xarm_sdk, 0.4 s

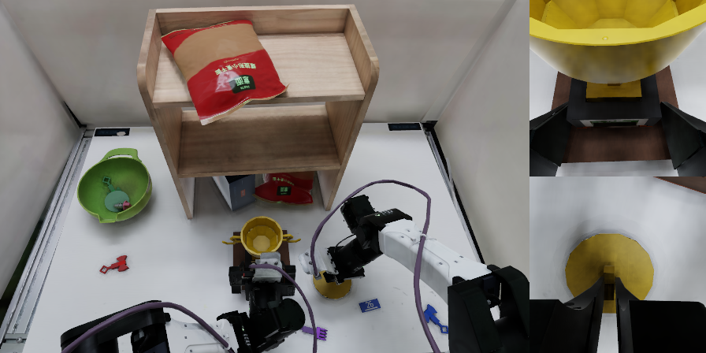R 253 -171 31, -15 48 -86, 96 29 0, 10. L 271 2 63, 98 2 -21, 2 -100 1, 88. Camera 0 11 831, 56 -2 -83, -1 -100 2
right.set_servo_cartesian([252.6, -171.1, 30.7, -179.9, -30.3, 107.0])
right.set_gripper_position(94)
left.set_servo_cartesian([270.6, 2.0, 62.7, 177.1, -77.6, 3.9])
left.set_gripper_position(841)

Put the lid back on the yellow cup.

right.set_servo_cartesian([253.0, -170.9, 44.5, -180.1, -30.3, 107.0])
right.set_gripper_position(0)
left.set_servo_cartesian([248.1, 2.9, 72.7, 177.2, -78.1, 4.3])
left.set_gripper_position(850)
